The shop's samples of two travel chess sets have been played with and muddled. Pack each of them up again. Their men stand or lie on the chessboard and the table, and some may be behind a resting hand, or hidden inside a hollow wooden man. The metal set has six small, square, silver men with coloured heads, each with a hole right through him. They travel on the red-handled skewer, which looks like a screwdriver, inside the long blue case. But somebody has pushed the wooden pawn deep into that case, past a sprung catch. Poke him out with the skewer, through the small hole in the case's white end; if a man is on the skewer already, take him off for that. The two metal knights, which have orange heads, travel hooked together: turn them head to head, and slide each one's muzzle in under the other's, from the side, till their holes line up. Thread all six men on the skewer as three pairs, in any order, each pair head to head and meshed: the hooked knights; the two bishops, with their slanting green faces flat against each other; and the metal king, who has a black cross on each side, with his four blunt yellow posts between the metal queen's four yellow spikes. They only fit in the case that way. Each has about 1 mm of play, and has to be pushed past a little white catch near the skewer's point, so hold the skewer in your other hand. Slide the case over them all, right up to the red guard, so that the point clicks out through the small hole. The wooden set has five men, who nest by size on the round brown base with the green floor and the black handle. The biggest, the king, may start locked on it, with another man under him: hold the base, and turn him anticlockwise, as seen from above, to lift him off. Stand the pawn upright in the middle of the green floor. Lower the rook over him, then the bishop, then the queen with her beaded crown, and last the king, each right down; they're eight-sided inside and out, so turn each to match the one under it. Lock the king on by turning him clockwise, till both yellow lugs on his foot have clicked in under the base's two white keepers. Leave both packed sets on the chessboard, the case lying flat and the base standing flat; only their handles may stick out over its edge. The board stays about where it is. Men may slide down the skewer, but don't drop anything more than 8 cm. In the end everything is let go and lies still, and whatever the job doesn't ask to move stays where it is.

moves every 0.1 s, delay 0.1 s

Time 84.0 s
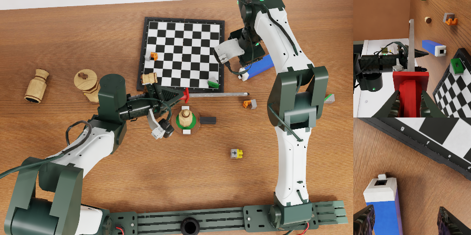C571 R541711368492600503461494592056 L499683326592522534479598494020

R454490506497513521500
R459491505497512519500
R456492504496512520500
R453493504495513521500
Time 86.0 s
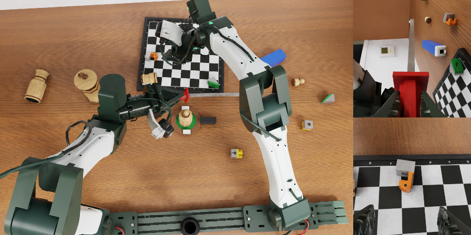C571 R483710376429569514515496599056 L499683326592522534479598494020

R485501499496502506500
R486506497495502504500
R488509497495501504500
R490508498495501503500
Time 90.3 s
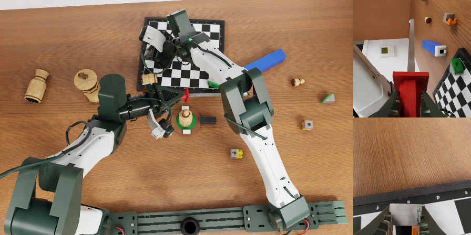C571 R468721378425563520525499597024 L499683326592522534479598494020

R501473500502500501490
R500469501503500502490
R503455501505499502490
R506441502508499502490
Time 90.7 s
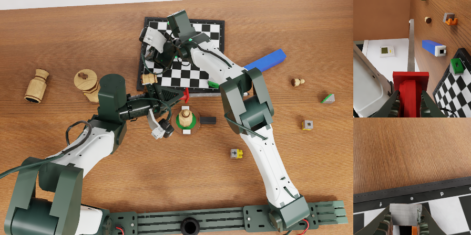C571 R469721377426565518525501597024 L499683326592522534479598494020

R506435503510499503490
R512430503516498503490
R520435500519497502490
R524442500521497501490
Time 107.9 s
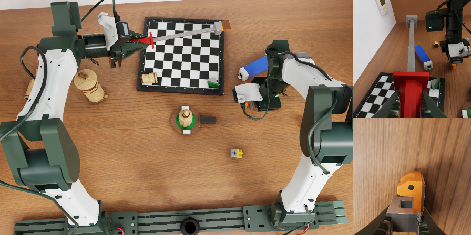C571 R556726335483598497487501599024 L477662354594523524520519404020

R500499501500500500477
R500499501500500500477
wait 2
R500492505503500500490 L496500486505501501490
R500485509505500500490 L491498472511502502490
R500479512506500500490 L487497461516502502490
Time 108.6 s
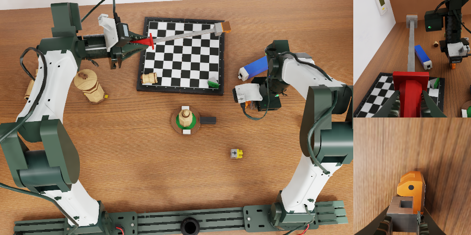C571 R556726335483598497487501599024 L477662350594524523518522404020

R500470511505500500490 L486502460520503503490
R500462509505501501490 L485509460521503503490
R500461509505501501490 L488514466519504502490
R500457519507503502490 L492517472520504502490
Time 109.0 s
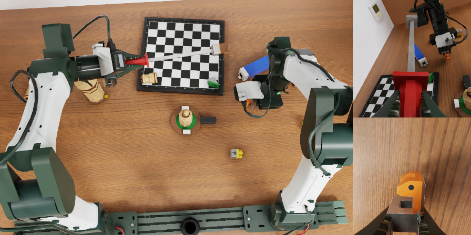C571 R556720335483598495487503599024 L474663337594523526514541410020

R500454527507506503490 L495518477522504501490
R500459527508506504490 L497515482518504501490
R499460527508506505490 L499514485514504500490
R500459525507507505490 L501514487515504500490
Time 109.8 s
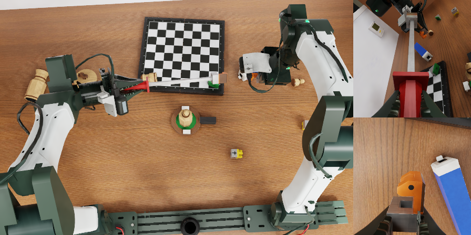C571 R556702344480598504496495600024 L474673328594518529505578437020

R500487492503502503490 L514529484513505499490
R500489499504501503490 L516528486512505499490
R500491499503501503490 L517529488510505499490
R500491499503501503490 L518530490508504499490
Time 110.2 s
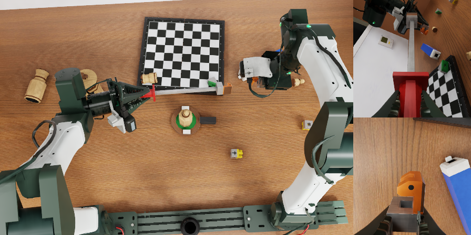C571 R556701342479598505496494600024 L479678325595511528500594465020

R500490500503501503490 L519533492506503499490
R500491500502501502490 L521533497506502499490
R500495500 L521533503506501500490
L524534515505499500490
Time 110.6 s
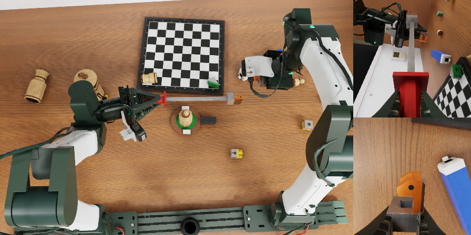C571 R556699342477597507497492600024 L486683323597504523498600490020

L524532523505498500490
L519527524502496500490
L514518528502495500490
L512513528502495500490
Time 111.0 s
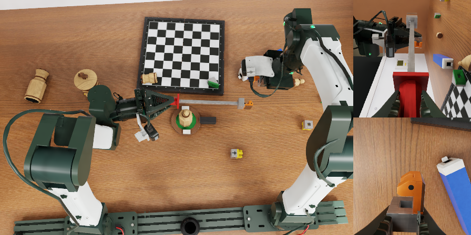C571 R556699342477597507498492600024 L494689326598502520498600502020

L511513527502495500490
L509513524501495500490
L507513521501495500490
L506512519501495500490
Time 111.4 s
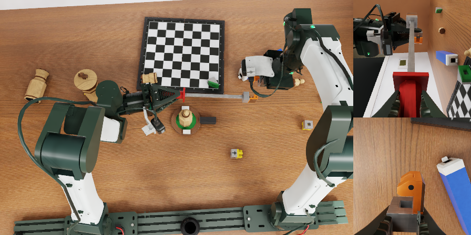C571 R556699342477597507498492600024 L498690331598500519498600507020

L506512518501495500490
L505512518500495500490
L505512518500495500490
L505511517500496500490
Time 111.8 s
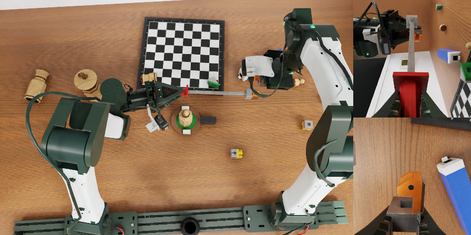C571 R556699342477597507498492600024 L500691333598499519498599510020

L503511515499496500490
L501510513499495500490
L500510511498495500490
L500510510498495500490
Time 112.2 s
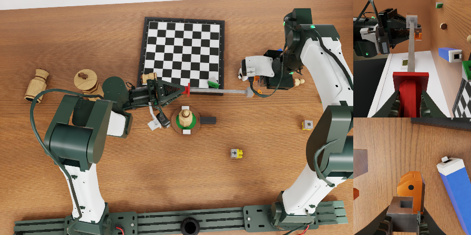C571 R556699342477597507498492600024 L500692335598499519499599512020

L500510510497495500490
L500510510497496500490
L500508509497496500490
L500504506498497500490
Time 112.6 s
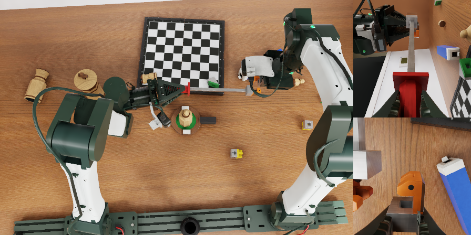C571 R556699342477597507498492600024 L500694336598500522498599511020

L500501503
hold
hold
hold
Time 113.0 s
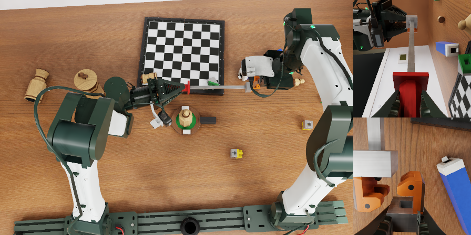C571 R556699342477597507498492600024 L500694337597500524498599511020

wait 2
R500499498502499498490
R499499495503498497490
R499500491502498497490
R499505486499498498490
R499510485497498498490
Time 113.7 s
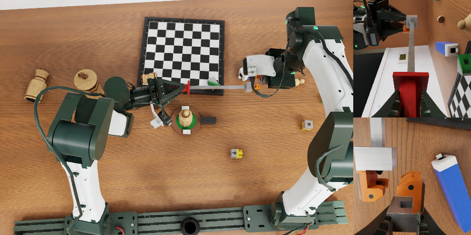C571 R557696342479597512498487599024 L500694337597500524498599510020

R498511485497498498490
R498510485
R498509485
R497508488
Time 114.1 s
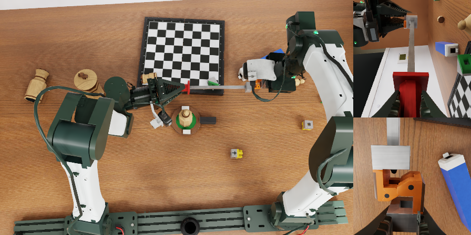C571 R557697339479597511498488599024 L500694337597500524498599510020

R497509491
R497509492
R497509492
R497509492
R497509493
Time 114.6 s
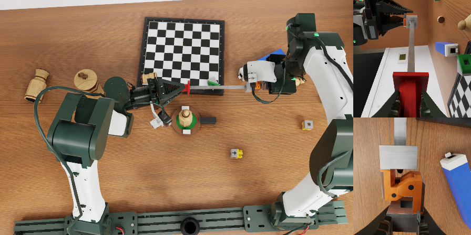C571 R557697338480597511498488599024 L500694337597500524498600510020

R497507494
R498505496
R498504497
R498503498
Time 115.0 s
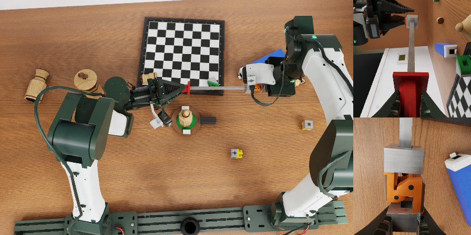C571 R557698337481598510497489599024 L500694337597500523498600509020

R498503498
R498503498
R498502499
R498502499
R498502499
R498502499
R498502499
R498501499
R498501499
R498501499
R498501500
R498501500
R498501500
R498501503
R498500506
R498500510
R498499513
R498499514
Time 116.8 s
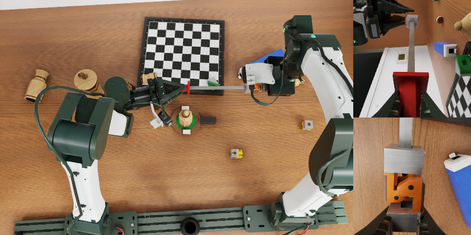C571 R557698339481598510496489599024 L500695338597500525498600509019

R498499515499501502490 L500499498
R499500516 L500499498
R500500517 L500499497
R501499514 L501499495501503500490
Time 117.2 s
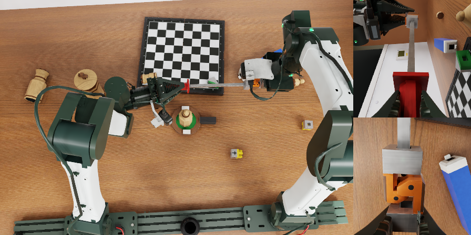C571 R556698342480598508496491599024 L500695339596500527497600509019

R502499511 L502499494501504500490
R502499509 L502499494500504500490
R502499509 L502499494500504500490
R503499509 L501499495501504500490
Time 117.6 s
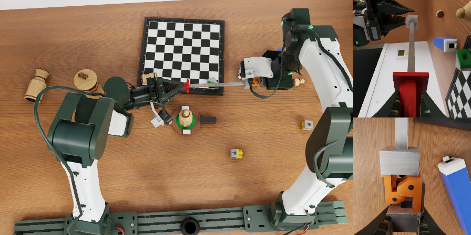C571 R555699342479597507495492600024 L500694338597500525498599510019

R505497508501503499490 L501501498
R505491508503503499490 L499501503
R505492503503503499490 L499501506499496500490
R505496496 L498501507499496500490
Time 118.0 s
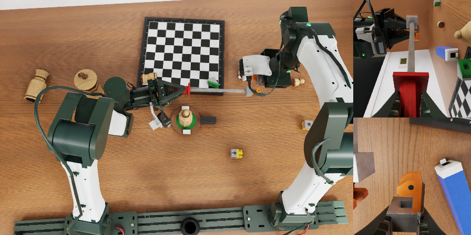C571 R555699344478597507496492600024 L501694336598500520498599511019

R504497495 L499501507499496500490
R504498492 L499501506499497500490
R504498489 L499501505499497500490
R504497489 L499501503
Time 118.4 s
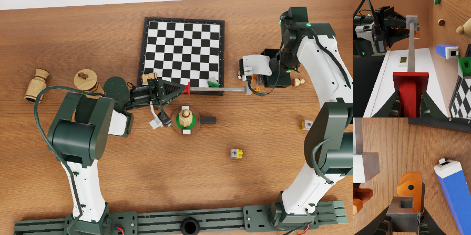C571 R555700343478597507496492600024 L500694337598499522498599511019

R504496492 L499502502
R504496494
R504497493
R504497493
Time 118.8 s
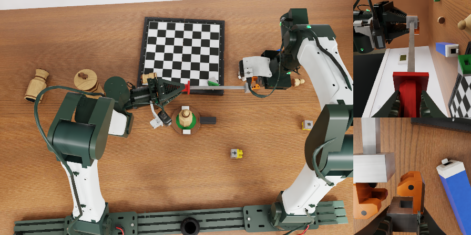C571 R555700343478597507496492600024 L500694337597500523498599510019

R503497493
R503497496
R503498498
R503500499
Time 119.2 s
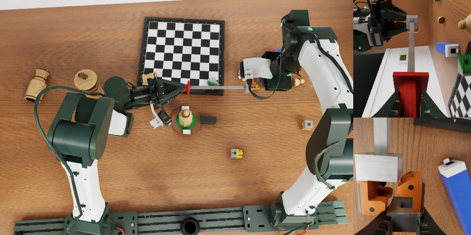C571 R555698341478597508497491600024 L500694337597500523498599510019

R503501499
R503501500
hold
hold
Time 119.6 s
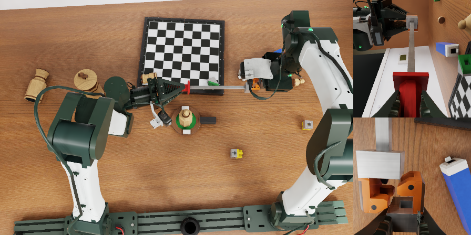C571 R556699341479598508497492600024 L500694337597500523498599510019

hold
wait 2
R498499498501499500490
R497498497502499500490
R498498496
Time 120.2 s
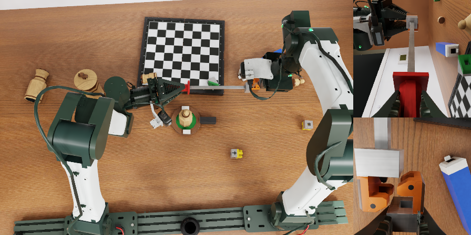C571 R556699341479597509497490599024 L500694337597500523498599510019

R498498498
R498500499
R498501499
R498501499
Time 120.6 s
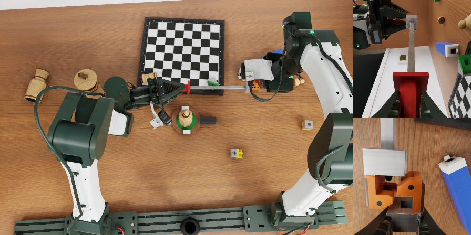C571 R556698340479597510497490599024 L500694337597500523498599510019

R498501499
R498501500
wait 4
R499501498
R498502497
R498502496
R498501496
R498499498
R498498499
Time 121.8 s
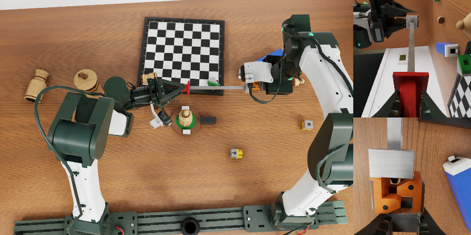C571 R556700339479597509497490599024 L500694337597500523498599510019

R498497500
R498498500
R498498500
R498498500
hold
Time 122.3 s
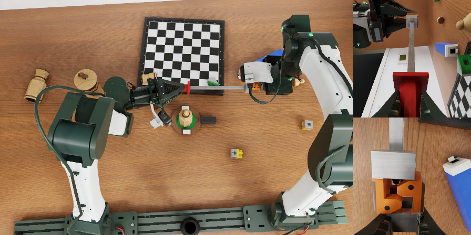C571 R556699339479597509497490599024 L500694337597500523498599510020

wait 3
R500500498499500501490
R501501495
R501501493498500501490
R501501492
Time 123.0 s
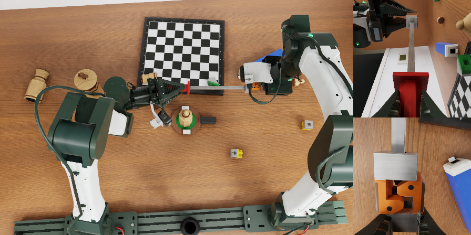C571 R556699338480597509497490599024 L500694337597500523498599510020

R501501494
R501500496
R501500497
R501500498
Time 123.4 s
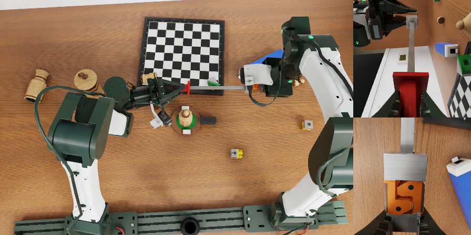C571 R556699337480598509497491600024 L500694337597500523498599510020

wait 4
R495500499
R491500500499499501490
R488500500
R485500500499499502490
R482499501
R481499501499498502490
R481499502500498503490
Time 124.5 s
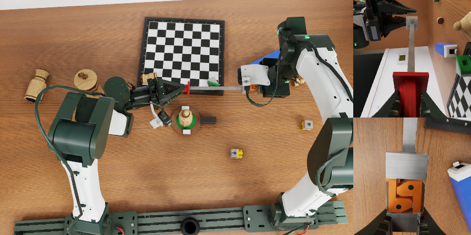C571 R552699337479597508496491600024 L500695337597500523498600509020

R482499503 L500498500
R480499503 L500498500
R476499503500498503490 L500498500
R470498502500498503490 L500498501
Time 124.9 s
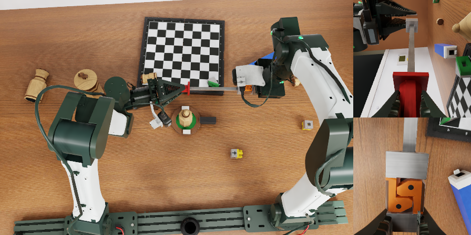C571 R549699336479598507495492600024 L500695337598500522498600509020

R469498503 L500498501
R468498503 L500498501
R469498503500499503490 L500498501
R471499503500499504490 L500498501
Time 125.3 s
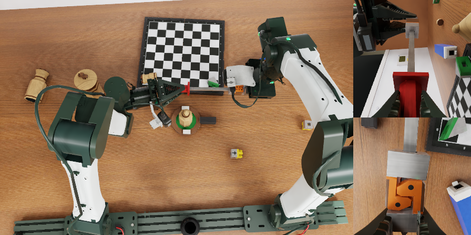C571 R543699336480598507496492600024 L500695337598500522498600510020

R477499504500498504490 L500498501
R479499504499498504490 L500498501
R480499504499498503490 L500499502
R479499505500498503490
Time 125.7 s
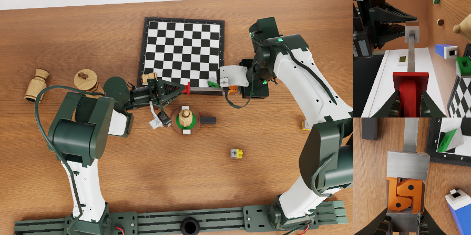C571 R539698336480598508496491600024 L500694337597500522498599510020

R479500504500499503490
R480500504500499503490
R482500504499498503490
R485501504499498503490
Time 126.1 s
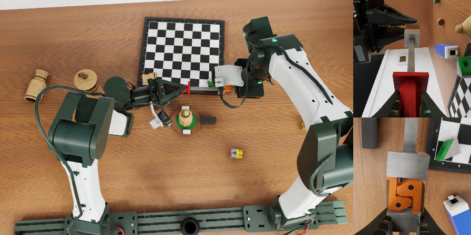C571 R536698336479597508496491600024 L501694337597500522498599510020

R487501504499498503490
R488501503499498503490
R489501503499498503490
R489501503499498503490
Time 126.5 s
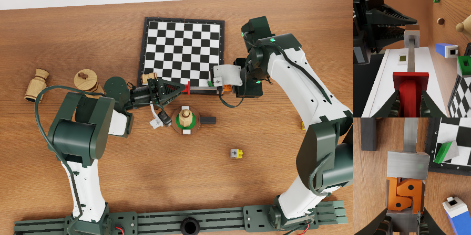C571 R535698337479597508496491599024 L500694337597500523498599510020

R490501502
R494501501
R497500501
hold
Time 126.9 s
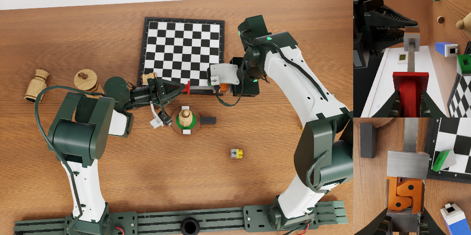C571 R533698337477597507495491599024 L500694337597500524498600510020

hold
hold
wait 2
R501500500500500499540
R501500500500500499540
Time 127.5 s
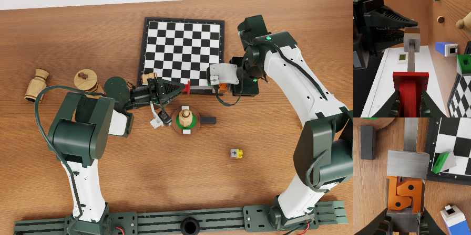C571 R533698337476597506494492600033 L500694338597500524498600510020

R501500501501500499531
R504501502 L501500497
R505501502 L501500497
R505501501 L500500497
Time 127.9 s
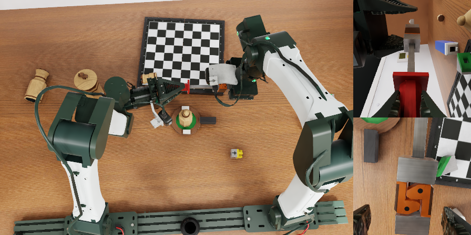C571 R532698337475597506494492600063 L500694338597500525498600510020

R505501501 L500500497
R506490501503501499500 L500500498
R507478500504501500500 L501500498
R509462497504501500500 L501500498
R512447499506501501500
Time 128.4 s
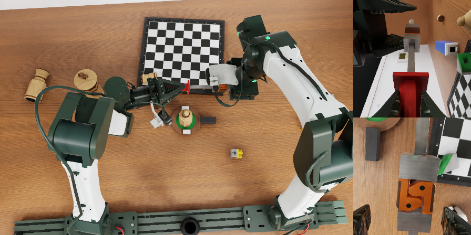C571 R533696335476597504494494600063 L500694338597500524498600510020

R511457488506501500492
R510474475503501499492
R509489463499502498500
R509507458496503498500
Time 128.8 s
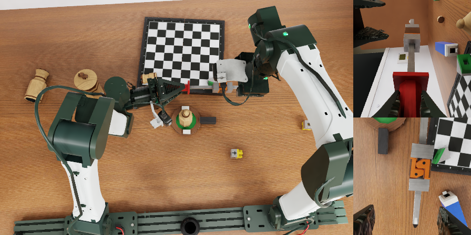C571 R536684330476597509495490599056 L500694337597500524498600510020

R507517457496504498500
R505521456495504497500
R504515468497503498500
R504517470498504498500
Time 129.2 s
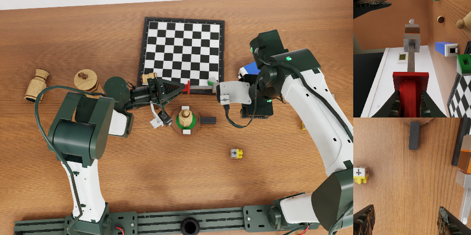C571 R538689316479598504497496600056 L500694337597500524498600510020

R505521468498504498500
R505525460497504498500
R504519470498503498500
R504522472498503498500
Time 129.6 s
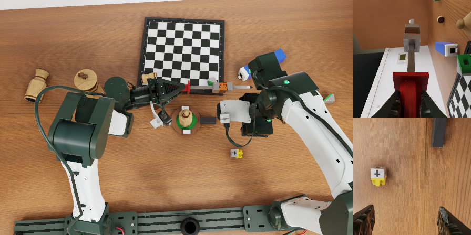C571 R539695306480598502500497600056 L500694337597500524498600510020

R504527473498504498500
R505531469497504498500
R504525475498503498500
R502523483498503499500
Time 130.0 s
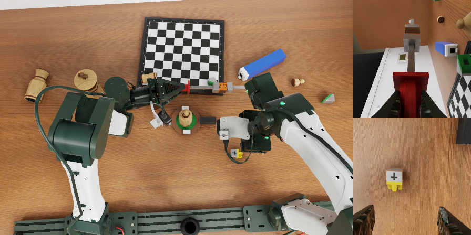C571 R540704298482598501501499600056 L500694337597500524498600510020

R500522489
R500522491
R500519491498501499500
R501517492497501498500
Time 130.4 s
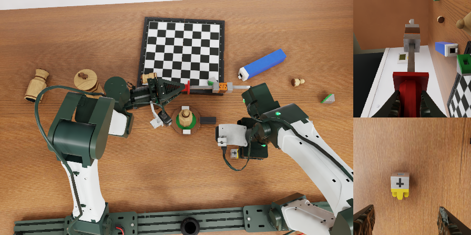C571 R539709297481598503503498600056 L500694337597500524498600510020

R501517492497501498500
R501517492497501498500
R502516492497501498500
R502515492497501498500
